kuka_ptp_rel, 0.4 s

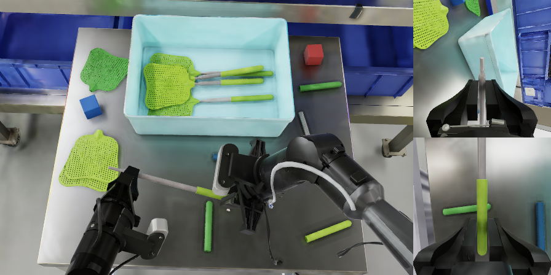R joints 31 89 -64 27 57 -62, 242 -49 93, 0 45 -89, 99 -14 -7, 12. L joints -69 69 -27 87 51 -17, 262 119 129, 89 -18 -43, 37 -28 89, 8. Camera 16 9 842, 41 -2 -91, 2 -100 3

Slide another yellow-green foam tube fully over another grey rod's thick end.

R: PTP_REL {A1 0.49, A2 0.87, A3 -1.97, A4 0.93, A5 0.05, A6 0.37}
R: GRIP(5.7)
L: PTP_REL {A1 -0.65, A2 0.73, A3 -0.65, A4 -0.10, A5 -2.09, A6 0.53}
L: GRIP(0.0)
